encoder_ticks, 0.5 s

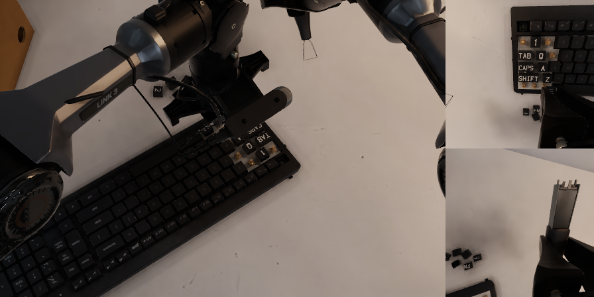R joints 24 130 -118 0 45 4, 556 -67 109, 54 19 -82, 34 -94 0, 24. L joints -39 125 -106 2 69 109, 384 34 62, 7 -4 -100, -59 80 -8, 14. Camera 21 -1 674, 45 4 -89, 6 -100 -2
2320,3527,701,2047,2555,2089,24,1610,3466,839,2066,2834,3287,14

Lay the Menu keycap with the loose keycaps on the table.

2320,3527,701,2047,2555,2089,0,1665,3459,842,1996,2845,3255,12
